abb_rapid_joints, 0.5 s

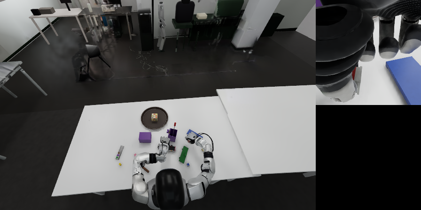R joints -32 -49 12 39 -54 -44 26, 361 -224 43, -2 0 -100, -84 -54 2, 18, tips -6 -84 130, -7 -115 130, 4 -79 86, 19 -84 84, 33 -87 74. L joints -64 15 -80 -5 40 75 -47, 329 -32 84, 3 0 -100, 97 -24 3, 54, tips -16 65 137, -17 132 134, -1 79 85, 14 83 83, 28 83 77. Camera -73 42 1062, 64 -2 -77, -6 -100 -2
T_ROB_R: MoveAbsJ [-31.7,-49.3,12.4,38.8,-53.7,-44.3,25.6], vmax, fine, tool0;
T_ROB_R: g_MoveTo 17.8;
T_ROB_R: Set_thumb [-5.6,-84.0,129.6];
T_ROB_R: Set_index [-7.2,-115.0,129.6];
T_ROB_R: Set_middle [3.8,-79.4,85.9];
T_ROB_R: Set_ring [18.6,-83.6,83.8];
T_ROB_R: Set_little [33.3,-87.4,73.7];
T_ROB_L: MoveAbsJ [-63.7,14.5,-80.3,-5.0,40.0,74.6,-46.9], vmax, fine, tool0;
T_ROB_L: g_MoveTo 53.6;
T_ROB_L: Set_thumb [-15.8,65.0,137.3];
T_ROB_L: Set_index [-17.2,132.3,134.3];
T_ROB_L: Set_middle [-1.0,79.2,85.1];
T_ROB_L: Set_ring [13.9,82.6,83.2];
T_ROB_L: Set_little [28.3,82.8,76.7];

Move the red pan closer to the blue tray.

T_ROB_R: MoveAbsJ [-19.4,-44.4,4.3,14.7,-52.5,-11.8,41.2], vmax, fine, tool0;
T_ROB_R: g_MoveTo 0.0;
T_ROB_R: Set_index [-7.2,-114.9,129.5];
T_ROB_R: Set_middle [3.8,-79.4,86.0];
T_ROB_R: Set_ring [18.6,-83.6,83.9];
T_ROB_L: g_MoveTo 57.5;
T_ROB_L: Set_thumb [-15.7,65.3,137.3];
T_ROB_L: Set_index [-17.1,131.9,134.4];
